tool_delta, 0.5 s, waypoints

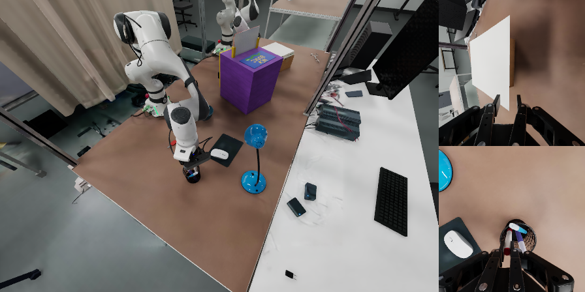R -137 727 411, -1 100 1, -85 0 -52, 14. L 320 652 1554, 56 72 42, -57 70 -44, 37. Camera 861, -1 81 59, 100 1 0

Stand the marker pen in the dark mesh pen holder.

R497499499500501500486 L500500500500500500499
